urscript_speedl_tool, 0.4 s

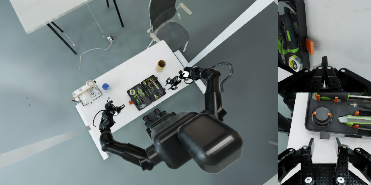R 287 1114 221, -44 84 -30, -61 -4 79, 45. L -160 1105 21, 38 88 30, -74 48 -47, 0. Camera 1180, -1 99 15, 100 1 0

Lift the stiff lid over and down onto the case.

speedl(in_tool([-0.013, 0.003, -0.002, -0.03, 0.10, 0.20]), a=5) # right
rq_move(127) # right
speedl(in_tool([0.000, 0.000, 0.000, 0.00, 0.00, 0.00]), a=5) # left
rq_move(255) # left
